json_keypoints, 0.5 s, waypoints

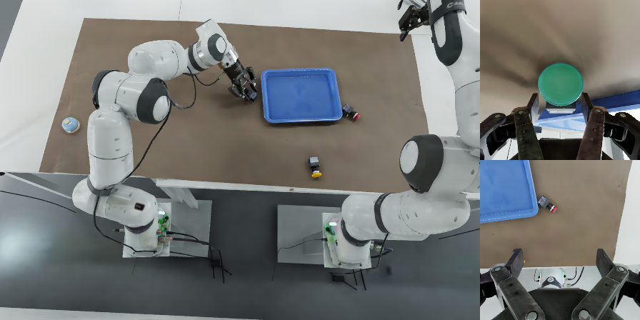R 495 -464 431, -7 -2 -100, -2 -100 2, 88. L 535 9 22, -38 -57 -73, 83 -56 -1, 56. Camera -152 28 1127, 33 1 -94, 6 -100 1
{"right": {"points": [503.7, -461.9, 551.2, 496.3, -409.9, 430.4, 494.3, -518.3, 432.6]}, "left": {"points": [580.9, 77.4, 109.8, 566.3, -11.7, 22.1, 503.3, 30.5, 22.5]}}

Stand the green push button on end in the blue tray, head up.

{"left": {"points": [580.8, 77.3, 108.0, 543.0, 3.5, 20.6, 526.4, 14.6, 20.7]}}
